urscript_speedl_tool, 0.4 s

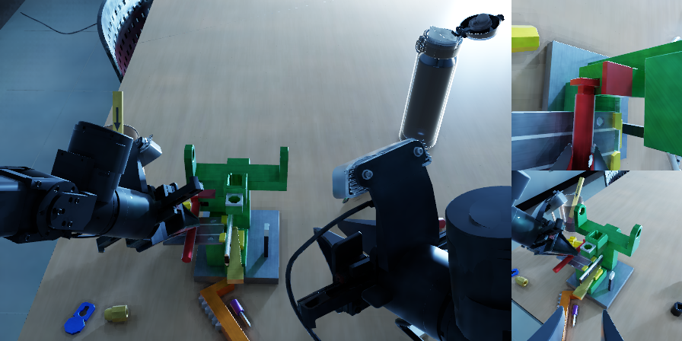R 73 358 327, -48 35 81, 86 4 50, 23. L -89 520 491, 55 67 50, 78 -62 -3, 12. Camera 600, 0 65 76, 100 0 0

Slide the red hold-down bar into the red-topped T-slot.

speedl(in_tool([0.000, 0.000, 0.000, 0.00, 0.00, 0.00]), a=5) # right
rq_move(185) # right
speedl(in_tool([-0.001, 0.012, 0.001, 0.21, -0.01, 0.14]), a=5) # left
rq_move(255) # left
